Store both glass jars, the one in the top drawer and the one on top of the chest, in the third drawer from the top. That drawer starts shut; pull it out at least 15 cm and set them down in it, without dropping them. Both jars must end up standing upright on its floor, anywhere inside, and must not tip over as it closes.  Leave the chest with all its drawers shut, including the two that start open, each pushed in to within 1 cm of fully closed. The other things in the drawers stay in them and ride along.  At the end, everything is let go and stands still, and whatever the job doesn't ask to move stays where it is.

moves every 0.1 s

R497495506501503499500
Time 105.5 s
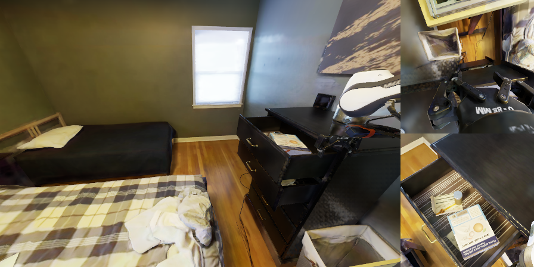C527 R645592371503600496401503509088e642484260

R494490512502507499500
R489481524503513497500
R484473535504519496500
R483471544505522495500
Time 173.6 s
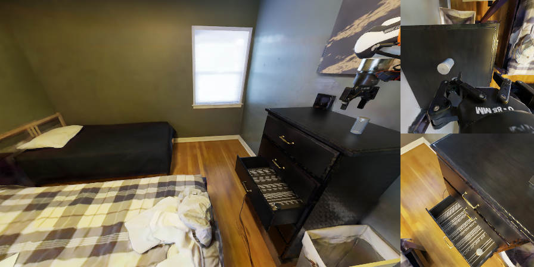C527 R687550412503600502400503491088e648484296

R537501509498495503500
R542500510498495503500
R534500509498496503500
R533500510499496504500
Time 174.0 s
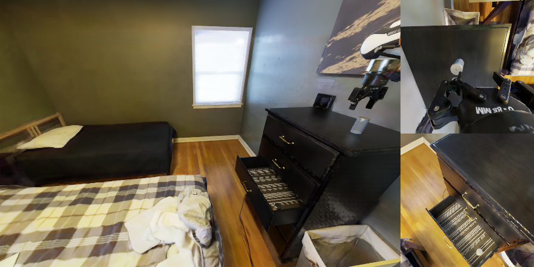C527 R699550413503600501400504491088e650485301

R530501510499495504500
R529500509499495504500
R526500508499495504500
R522500508499495504500
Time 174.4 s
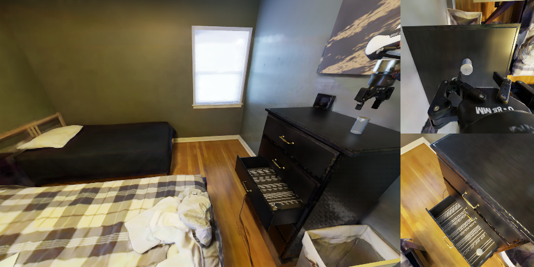C527 R708551414503600501400503491088e652487305

R513500507499495504500
R511499507499495503500
R509499506500495503500
R509499505500496504500
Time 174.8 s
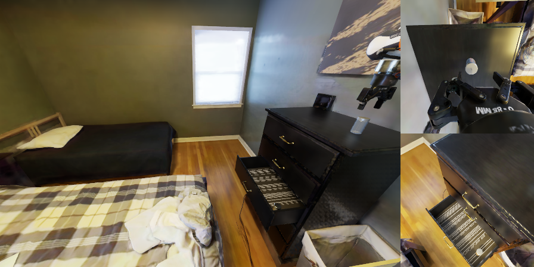C527 R711551415503600500401503490088e654488308

R510499504500496504500
R510500504500496504500
R510500505499495504500
R507500505499495504500
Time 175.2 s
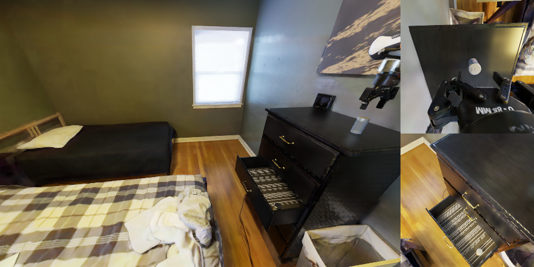C527 R714551415503600500400503491088e655488309

R505500505500495504500
R502500504500495503500
R501500503500495503500
R500500503500495503500
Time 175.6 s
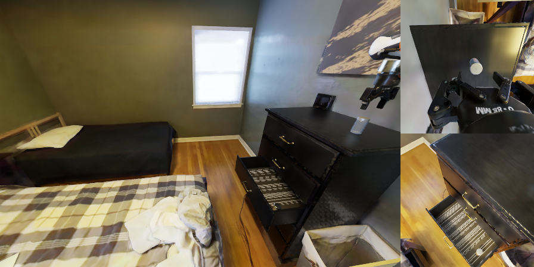C527 R715551416503600500401503490088e655489310

R500500503500496503500
R500500502500496503500
R501500502500498502500
hold
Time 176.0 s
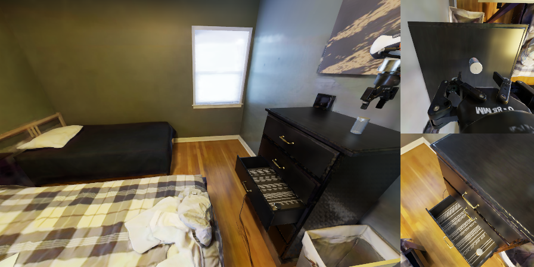C527 R715551416500600500401500487088e656489311

hold
hold
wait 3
R498510499
R497520499
